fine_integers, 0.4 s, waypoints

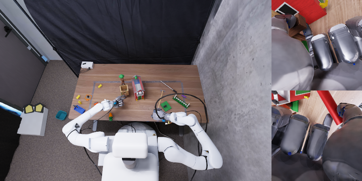R 277 -193 236, 51 -11 -85, -34 -94 -8, 13, tips -52 -151 231, -51 -173 232, -28 -145 135, -6 -146 132, 13 -153 122. L 500 95 138, 41 -91 -6, -11 2 -99, 13, tips -65 156 214, -67 179 216, -37 152 123, -16 154 122, 3 162 113. Camera -103 -32 1455, 46 2 -89, 1 -100 -2
27703,-19297,23593,29569,-5442,8407,1319,-5239,-15138,23080,-5130,-17297,23159,-2783,-14508,13525,-635,-14635,13158,1283,-15268,12247,50006,9545,13754,-5392,20715,-19813,1337,-6542,15572,21385,-6720,17946,21633,-3660,15170,12324,-1586,15427,12153,325,16175,11344

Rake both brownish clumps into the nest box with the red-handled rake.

27697,-19295,23593,29564,-5445,8395,564,-5246,-15116,23092,-5150,-17347,23178,-2784,-14510,13524,-635,-14635,13158,1283,-15268,12247,50016,9554,13733,-5412,20699,-19810,556,-6544,15551,21396,-6694,17887,21612,-3660,15170,12324,-1589,15432,12146,325,16175,11344
